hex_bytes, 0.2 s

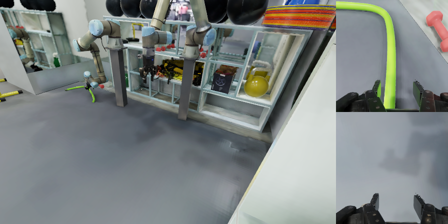R -111 361 999, 0 100 0, 67 0 74, 59. L -956 825 1846, -25 81 52, 79 -14 59, 55. Camera 890, 3 52 86, 100 -6 0

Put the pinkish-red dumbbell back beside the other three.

80080080080080080052098A9A78DE8B482F7A25E2
